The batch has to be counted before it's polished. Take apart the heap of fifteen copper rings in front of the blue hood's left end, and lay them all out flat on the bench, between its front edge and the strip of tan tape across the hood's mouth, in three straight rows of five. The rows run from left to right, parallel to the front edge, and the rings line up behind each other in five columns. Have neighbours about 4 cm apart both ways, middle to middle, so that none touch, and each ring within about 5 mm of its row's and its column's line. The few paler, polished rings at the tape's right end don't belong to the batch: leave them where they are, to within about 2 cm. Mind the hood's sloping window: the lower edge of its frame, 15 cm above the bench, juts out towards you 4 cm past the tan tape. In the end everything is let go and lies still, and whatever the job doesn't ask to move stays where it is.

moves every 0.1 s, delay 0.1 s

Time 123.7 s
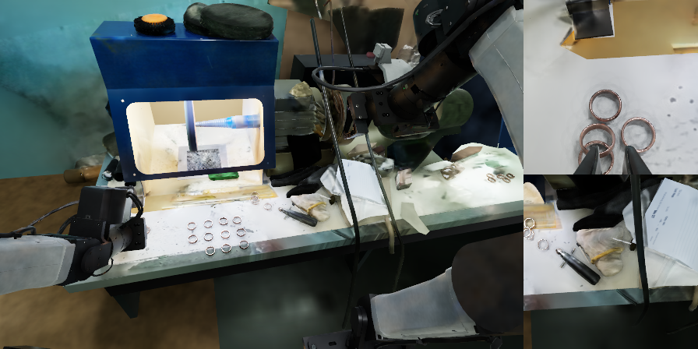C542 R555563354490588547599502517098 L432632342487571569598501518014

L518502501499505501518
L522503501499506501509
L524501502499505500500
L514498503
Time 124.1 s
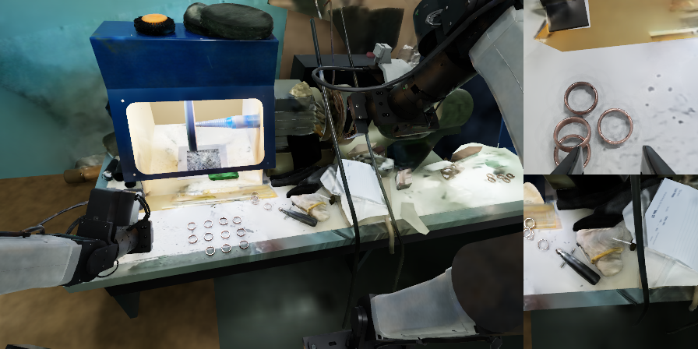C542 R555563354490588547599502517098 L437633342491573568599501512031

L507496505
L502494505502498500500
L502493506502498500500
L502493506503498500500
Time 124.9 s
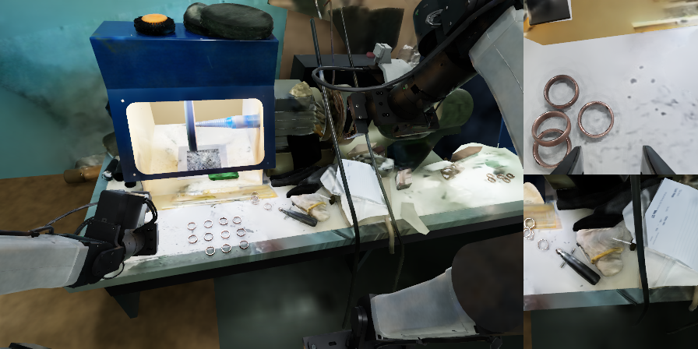C542 R555563354490588547599502517098 L439634341491573567599502511031

L501495505
L501497503
L501498501
hold
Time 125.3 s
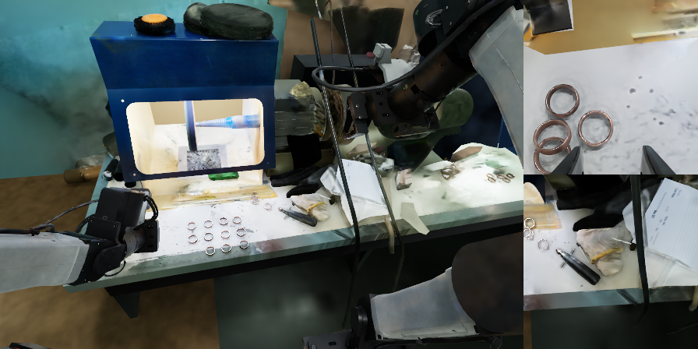C542 R555563354490588547599502517098 L439633343491572568599501512031

hold
hold
L496499507502498499482
L491500513505496499482
L491503514506496499491
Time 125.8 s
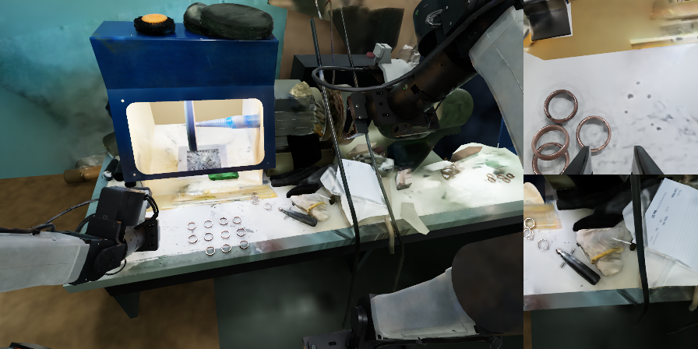C542 R555563354490588547599502517098 L440632344491570570599500512018

L490507510504496499500
L491512504500497500500
L492516499497497500500
L493518497496498501500
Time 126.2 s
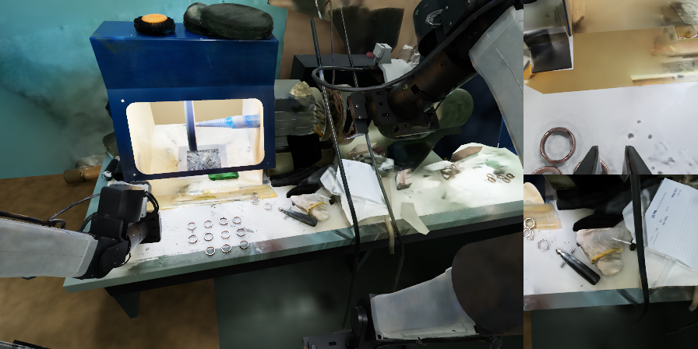C542 R555563354490588547599502517098 L439632350490566575599498514014

L494518497496498501500
L494518496496498501500
L493517495496498501500
L496513495497499500500
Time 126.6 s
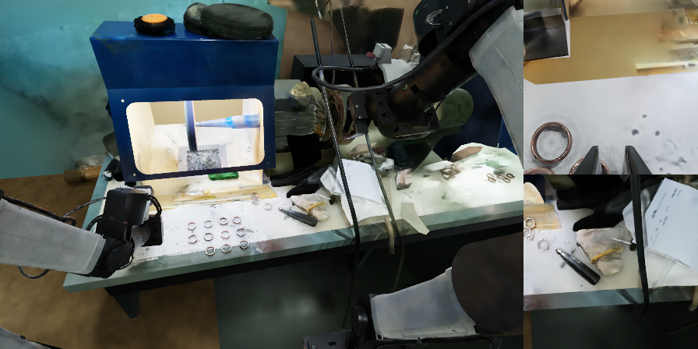C542 R555563354490588547599502517098 L438637350490567573599499515014

L499511494497500500500
L498508494
L498507494
L498507494
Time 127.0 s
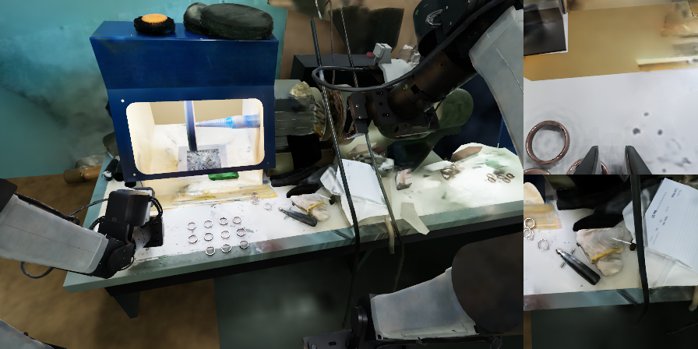C542 R555563354490588547599502517098 L438638350489568573599499515014

L498507494
L498507494
L497507494
L498506494
L499505495
L499505495
L499505495
L499505495
L499505495
L499505496
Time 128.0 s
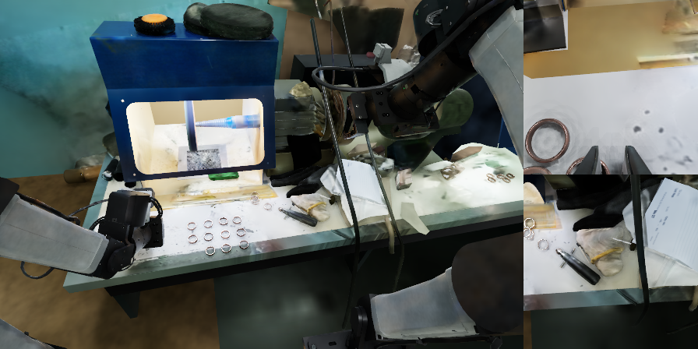C542 R555563354490588547599502517098 L438638350489568573599499515014

L499504496
L499504496
L499504496
hold
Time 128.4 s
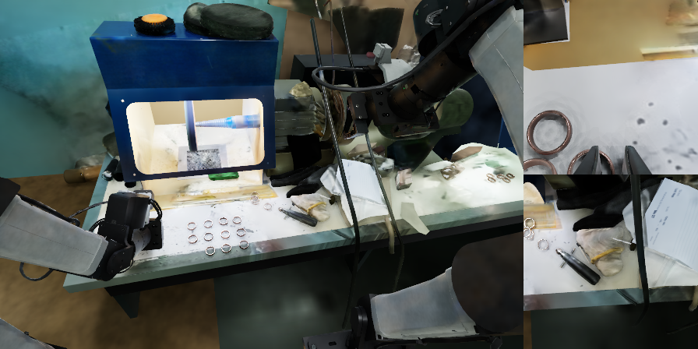C542 R555563354490588547599502517098 L438639349489569572599500515014

hold
L500500500499500500486
L499500500499500500486
L504489500502502500500
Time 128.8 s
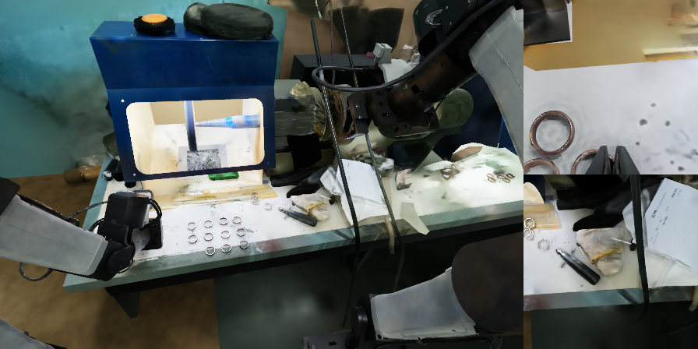C542 R555563354490588547599502517098 L438639349489569572599500516005

L506479500504503500500
L509473497504504499500
L512468498506504499497
L530477491505512500497
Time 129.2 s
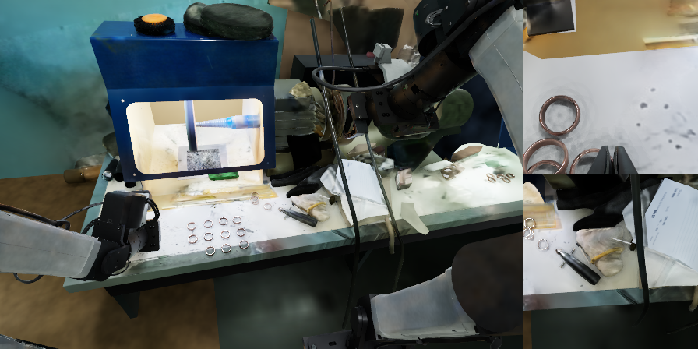C542 R555563354490588547599502517098 L438637346490571570599500515004

L548488484502519500497
L569495476501527500497
L582494475502533499497
L572497479503529499497
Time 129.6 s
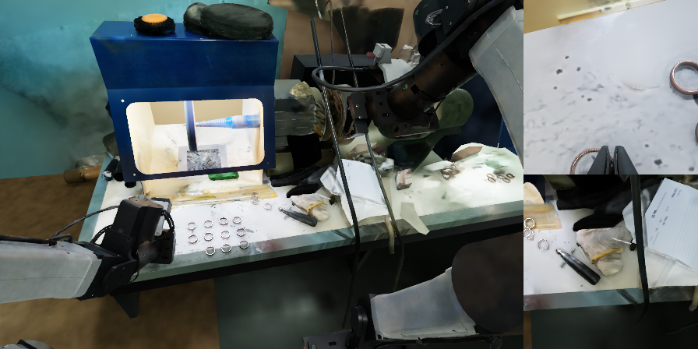C542 R555563354490588547599502517098 L454636338505572569600500492004

L555503483502523500497
L532505493503514500497
L519503500504508499497
L510500503504505500497
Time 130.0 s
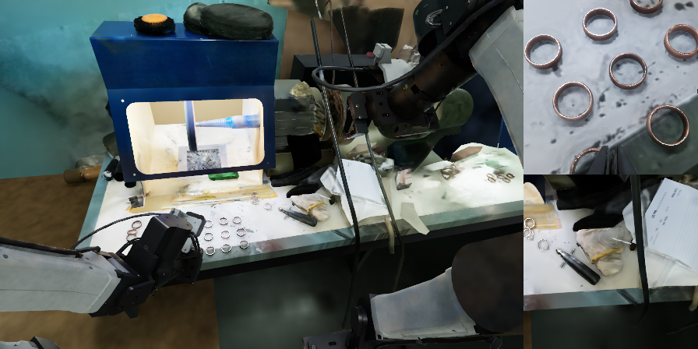C542 R555563354490588547599502517098 L470638333521572566596498471004

L508500501502504501497
L507498501502504501497
L507498501502503501497
L506498501502503501497
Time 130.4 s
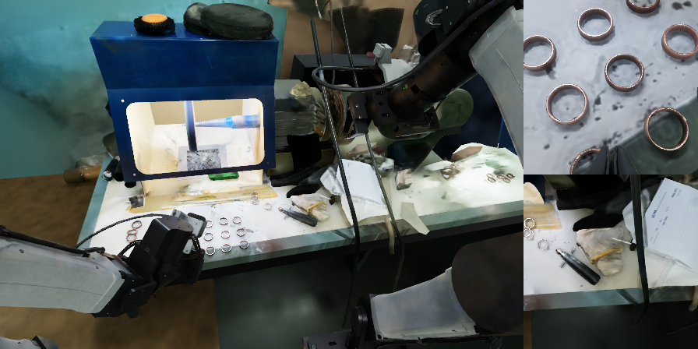C542 R555563354490588547599502517098 L471639333522571566595499470004

L506498501502503501497
L506498500502503501497
L506498500502503501497
L505498500502503501497
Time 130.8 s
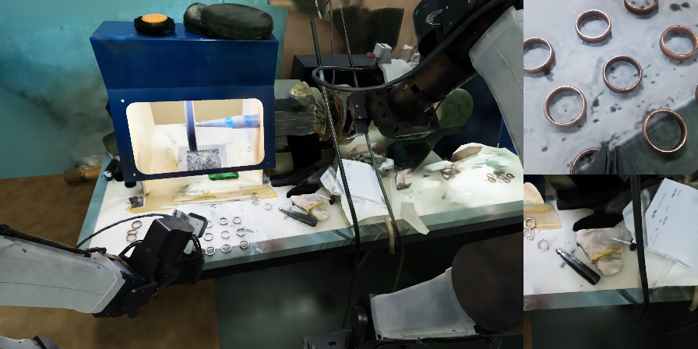C542 R555563354490588547599502517098 L471639333522571567595499469004

L503498501
L502498501
L502498501
L501498501
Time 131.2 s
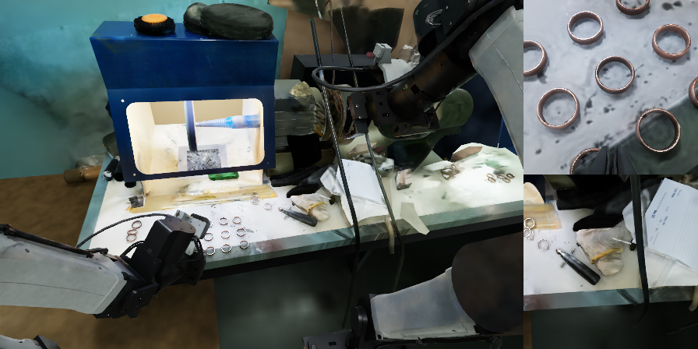C542 R555563354490588547599502517098 L472639333523571567595501467004

L501498501
L501498501
L500498501
L500498501
L500498501
hold
L500498501
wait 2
L500498501500499499514
L500498501500499499510
L500498501500499499506
hold
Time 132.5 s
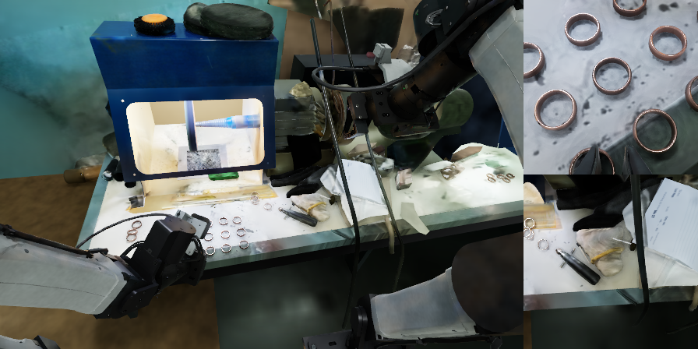C542 R555563354490588547599502517098 L472639333523571567594500467014

hold
hold
L502492503502500498500
L504484505504500496500
L502480506506499496500
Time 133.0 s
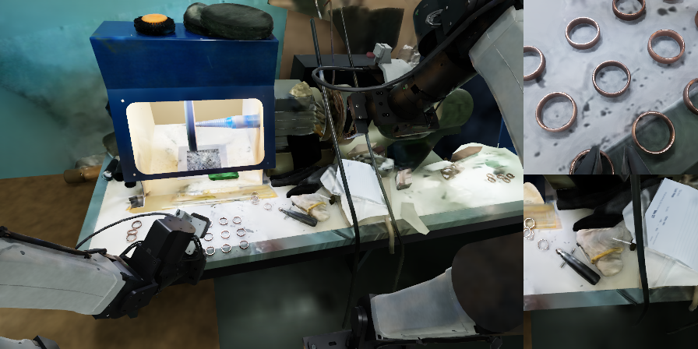C542 R555563354490588547599502517098 L472637333524569568594500467013

L499480506505498496500
L482482507504494497500
L467483510503489497500
L447490512501484499500
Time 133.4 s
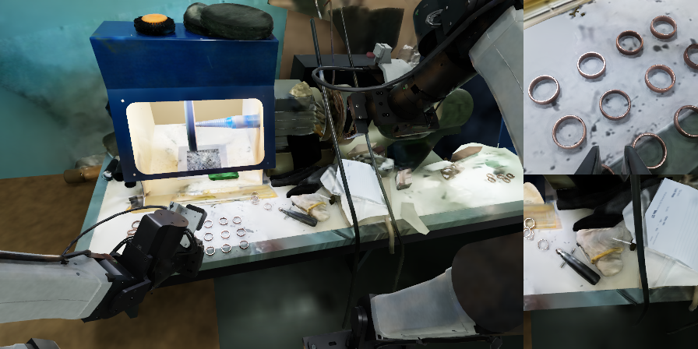C542 R555563354490588547599502517098 L470630336525564573595497470013

L434500509497481502500
L429506505494481503500
L430507504494482503500
L438508502494486503500
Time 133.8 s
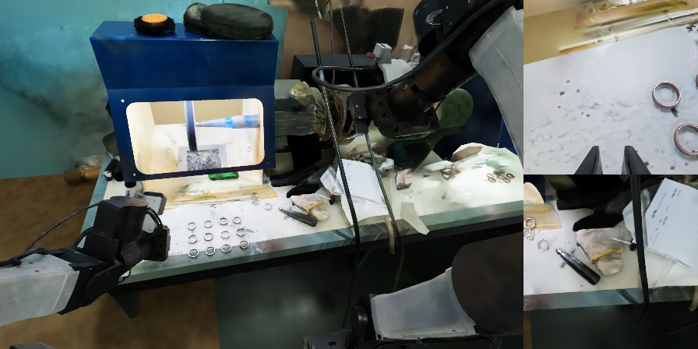C542 R555563354490588547599502517098 L448628340506566575600496495013

L446511501493489503500
L467510501494496503500
L484509503496501502500
L496502505499503501500
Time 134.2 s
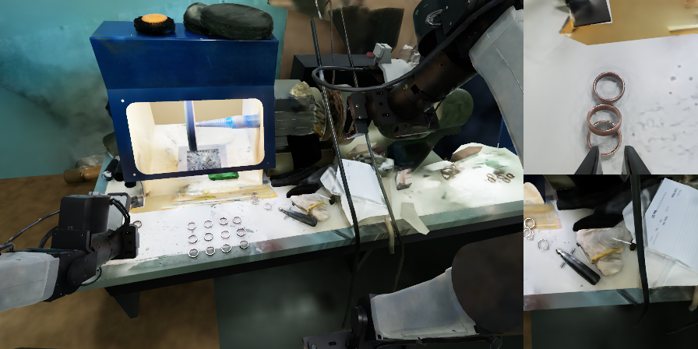C542 R555563354490588547599502517098 L431632338493571570599499511013

L499498507501503501500
L499496507
L499497506
L498497506
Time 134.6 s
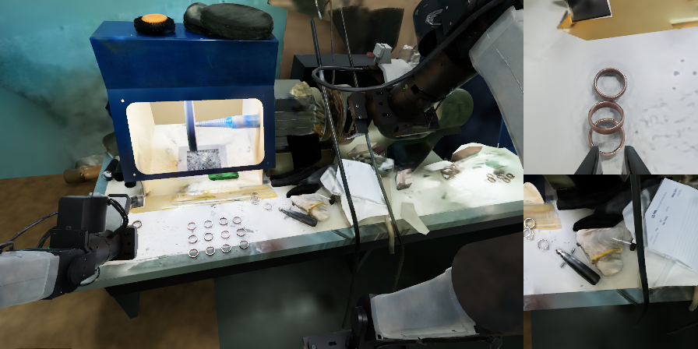C542 R555563354490588547599502517098 L430633339495572569600499509013

L498498505
L498497505
L499496505
L500496505
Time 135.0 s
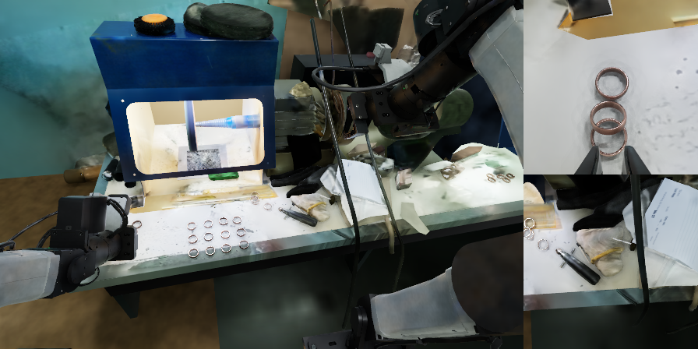C542 R555563354490588547599502517098 L430634339495572569600499508013

L500496504
L500498502
hold
hold
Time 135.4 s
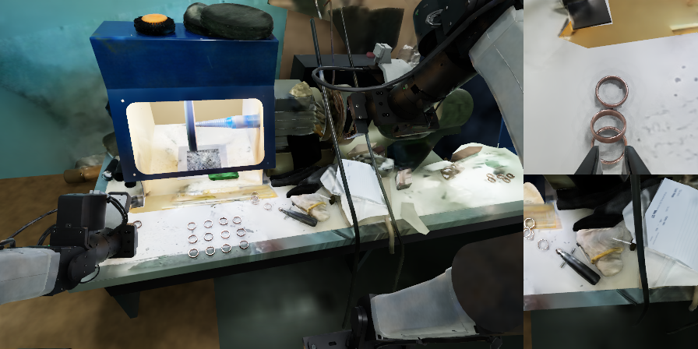C542 R555563354490588547599502517098 L430633340495571570600500508013

hold
L499503508502499500524
L497505515504499500524
L497512515503499500511
L496516512
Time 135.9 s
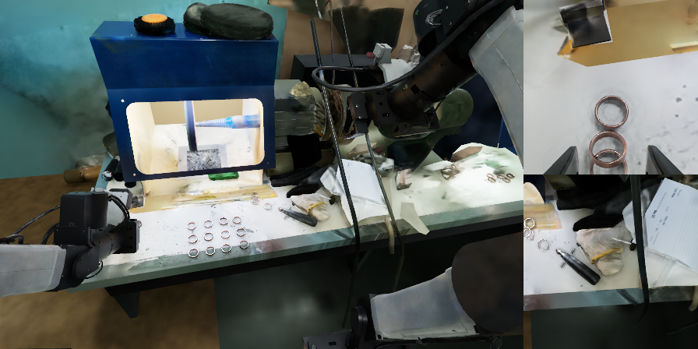C542 R555563354490588547599502517098 L430633344494568573600499508036

L498516505
L499515500497499500500
L500510498
L500508498
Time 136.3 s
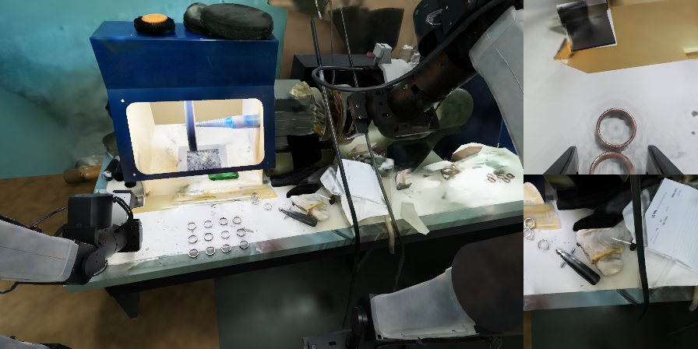C542 R555563354490588547599502517098 L429637347494568573600499509036

L500505498
L500504497
L500503497
L500503497
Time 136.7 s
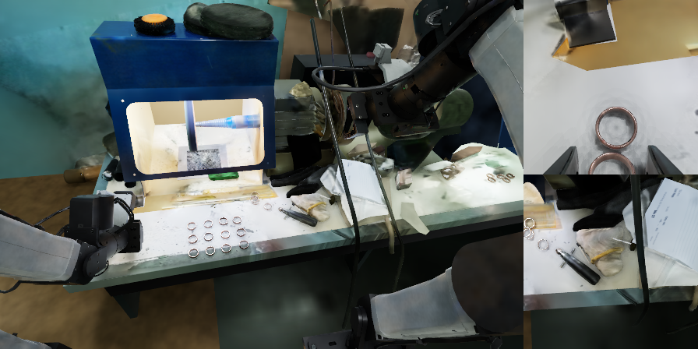C542 R555563354490588547599502517098 L429638347494568573600499509036

L500503497
L500503497
L500503497
L500503497
L500503497
L500503497
L500503497
L500502497
L500502497
L500502496
L500502495
L500502495
L500500496
L499499498
L500499498
